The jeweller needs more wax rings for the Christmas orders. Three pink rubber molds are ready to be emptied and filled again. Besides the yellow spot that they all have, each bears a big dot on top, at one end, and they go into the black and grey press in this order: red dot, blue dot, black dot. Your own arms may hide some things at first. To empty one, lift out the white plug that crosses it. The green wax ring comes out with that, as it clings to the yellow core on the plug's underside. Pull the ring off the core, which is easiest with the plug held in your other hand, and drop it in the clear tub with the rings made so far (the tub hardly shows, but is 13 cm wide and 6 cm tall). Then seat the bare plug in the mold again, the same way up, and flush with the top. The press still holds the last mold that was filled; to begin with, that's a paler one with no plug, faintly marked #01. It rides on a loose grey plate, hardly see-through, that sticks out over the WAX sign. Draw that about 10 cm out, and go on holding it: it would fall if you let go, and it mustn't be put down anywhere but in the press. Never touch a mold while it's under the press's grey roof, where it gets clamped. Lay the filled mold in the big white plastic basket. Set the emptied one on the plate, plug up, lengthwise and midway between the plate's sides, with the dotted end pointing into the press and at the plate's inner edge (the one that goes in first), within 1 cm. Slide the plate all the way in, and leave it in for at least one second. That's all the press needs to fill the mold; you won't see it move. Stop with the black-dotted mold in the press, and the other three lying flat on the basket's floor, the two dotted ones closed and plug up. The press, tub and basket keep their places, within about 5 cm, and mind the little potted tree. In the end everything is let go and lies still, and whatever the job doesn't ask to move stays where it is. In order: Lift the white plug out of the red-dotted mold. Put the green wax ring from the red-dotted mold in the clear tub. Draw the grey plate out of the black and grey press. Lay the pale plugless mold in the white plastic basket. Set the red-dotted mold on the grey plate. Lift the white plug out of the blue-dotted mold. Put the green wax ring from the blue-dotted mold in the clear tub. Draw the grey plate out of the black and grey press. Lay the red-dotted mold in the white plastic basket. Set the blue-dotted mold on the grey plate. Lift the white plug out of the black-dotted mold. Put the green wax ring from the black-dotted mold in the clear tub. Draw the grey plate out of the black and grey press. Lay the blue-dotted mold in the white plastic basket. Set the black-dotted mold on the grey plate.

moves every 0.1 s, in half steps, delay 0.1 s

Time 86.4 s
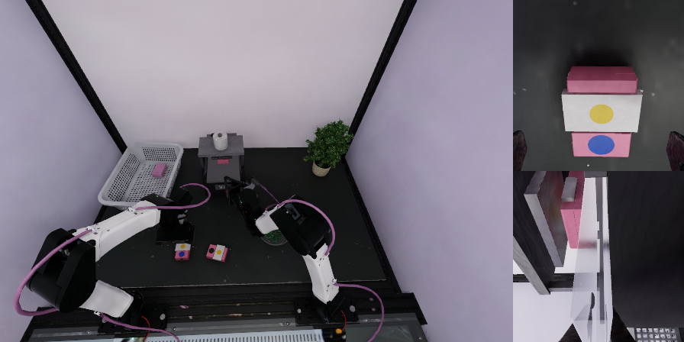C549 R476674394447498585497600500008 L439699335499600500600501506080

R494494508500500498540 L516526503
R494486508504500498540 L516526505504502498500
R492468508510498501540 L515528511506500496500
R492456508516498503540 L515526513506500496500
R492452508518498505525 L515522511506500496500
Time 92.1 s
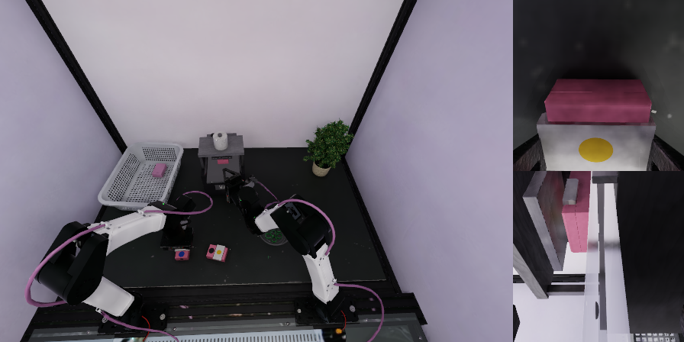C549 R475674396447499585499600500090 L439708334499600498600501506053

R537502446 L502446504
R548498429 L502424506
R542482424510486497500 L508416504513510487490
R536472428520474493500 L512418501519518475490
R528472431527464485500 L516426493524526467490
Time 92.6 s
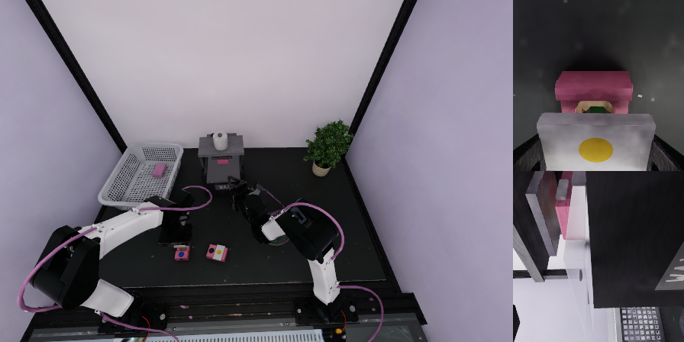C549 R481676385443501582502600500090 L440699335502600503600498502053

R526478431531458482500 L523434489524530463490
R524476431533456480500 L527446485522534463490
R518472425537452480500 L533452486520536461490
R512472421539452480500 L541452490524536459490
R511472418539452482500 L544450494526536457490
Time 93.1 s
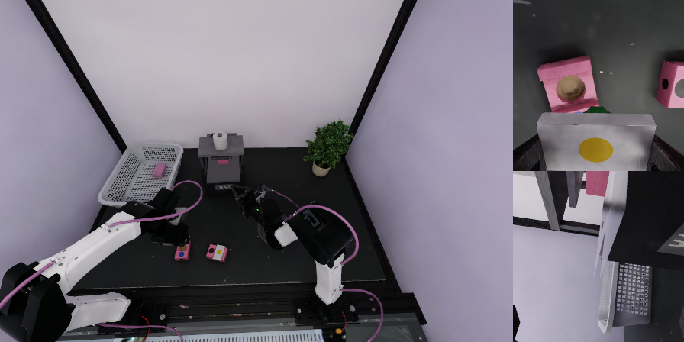C549 R486673374424497565510598517090 L443688332523596514596479484053

R511476418539452482492 L548446497531536456490
R511478418541452482492 L550444501531538456490
R511480418541454484484 L554444501533538454490
R511482416543454484484 L556442501533538454490
R509486414543454486484 L556442499533538454490
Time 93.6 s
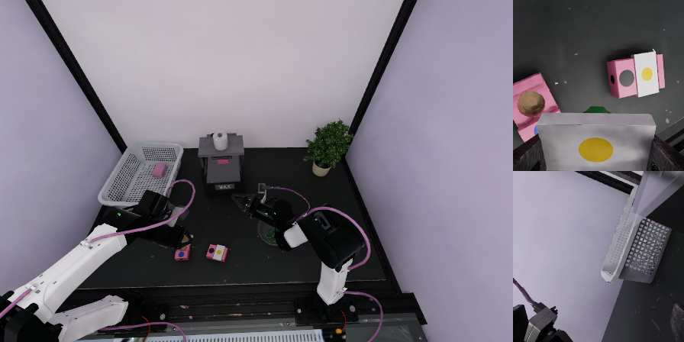C549 R487669363409492542511591541072 L449681331546586520585463462053

R509486414543454486484 L558438499533538452490
R509486414543456488484 L558436501535538452490
R507488416543456488484 L558434499535538452490
R507490416543458490484 L558432497537538450490
R505494420541458490487 L556428497537540450490
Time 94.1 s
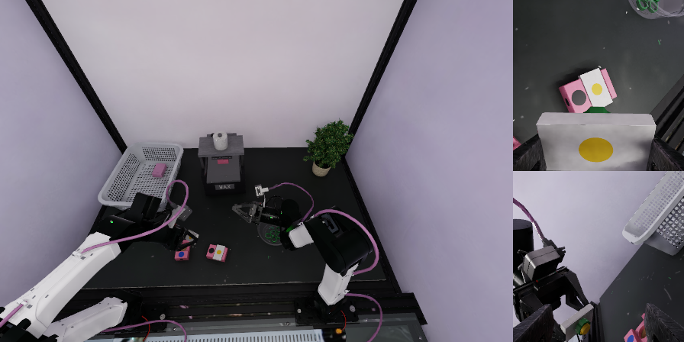C549 R487664350401490514501577564046 L457674330568570521566453442053

R502494422540460492493 L556428495537540448490
R500494424540460494500 L554424497539540448490
R494494430540460496500 L552424493539540448490
R488494431540460496500 L550420493539540448490
R473494444534466498500 L536424496536530458490
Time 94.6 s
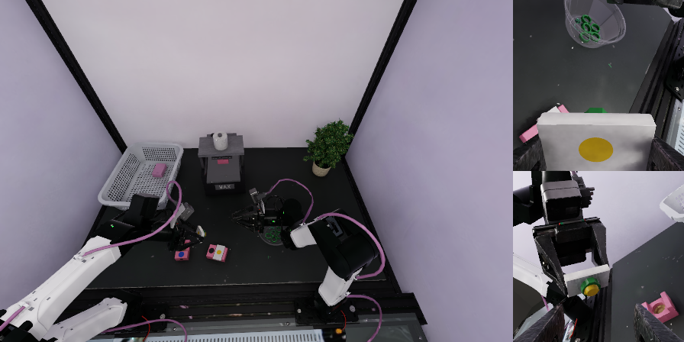C549 R487662338401492488485558580039 L465667329586549515542450424053

R465496452524474497500 L524432497532522468490
R464502466514482497500 L514444499525514477490
R469508476506488496500 L508452498521510481490
R475508485502492496500 L504458498519508485490
R482510491 L502464498515508487490
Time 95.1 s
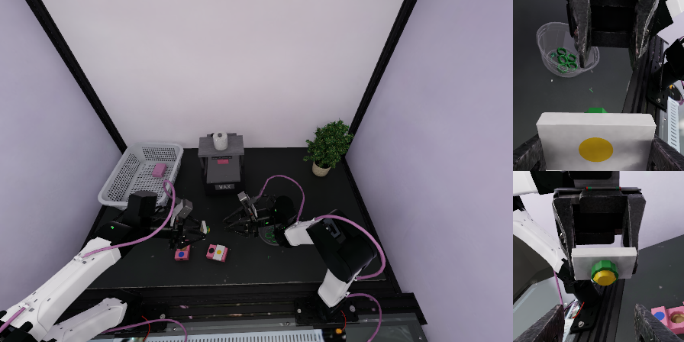C549 R481660331404493473473544585039 L467661329591538514532455417053

R490514495496498494500 L502470498513508489490
R494516500494500494500 L504472496513508489490
R496516502492502494500 L504478496509506490490
R496512502492502494500 L506484494504506492490
R496512502492502494500 L506492494502506494490
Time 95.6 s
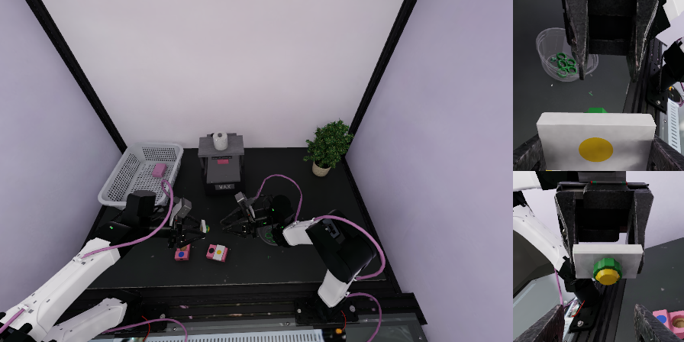C549 R480660331404494472472543586039 L467660330592537514531456416053

R496512500492502496500 L506498492500506494490
R498510500492502496500 L506500492498506496490
R498508500492502496500 L504500494498506496490
R498508500492500496500 L504496496500506494490
R498508500492500496500 L504494496500506494490
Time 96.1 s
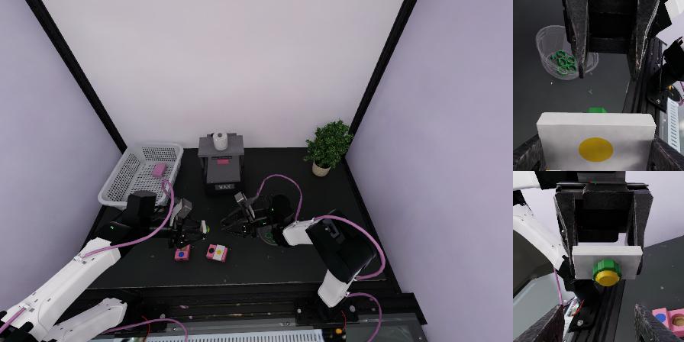C549 R480661331404495472472544586039 L467661330591538513531454417053

R498508500492500496500 L504490494502506494490
R498508500492502496500 L504490494502506494490
R498510500492502496500 L506490492502506494490
R498510500492502496500 L504490494502506494490
R498510500492502496500 L504490494502506494490
R498510500492502496500 L504490494502506494490
R498510500492502496500 L504490494502506494490
R498510498492500496500 L504490494502506494490
R498508498494500496500 L504490494502506494490
R498506500494500498500 L504490494502506494490
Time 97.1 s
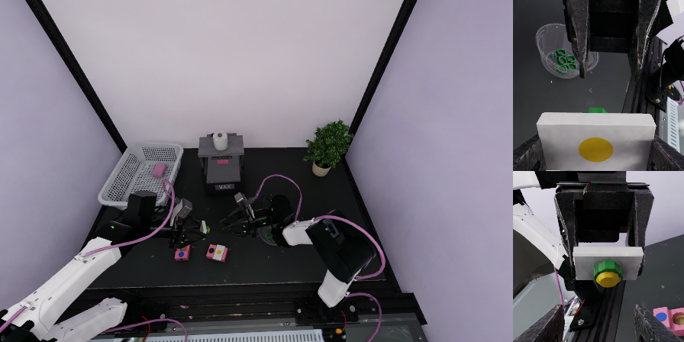C549 R480661331404495471472545585039 L467661329591538513531454417053

R500506500 L504488494502506494490
L504490494502506494490
L504490494502506494490
L504490494502504494490
L504490494502504494490
L504490494502504494490
L504490496502504494490
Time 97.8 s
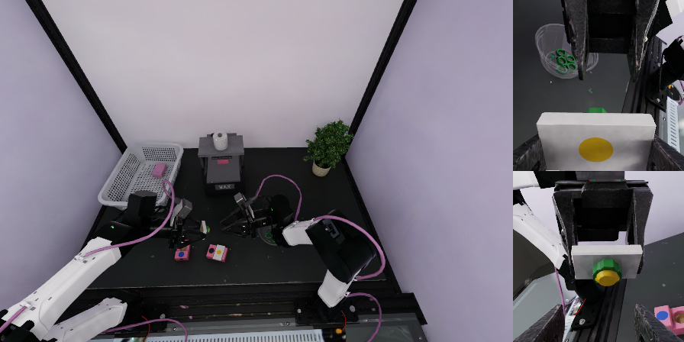C549 R480661331404495471472546585039 L467661329592538513531454417053

R500504500 L504490496502504494490
R500506500 L504490496502504494490
R500506500 L504490496502504494490
R500506500 L504490496502504494490
R500506500 L504490498502504496490
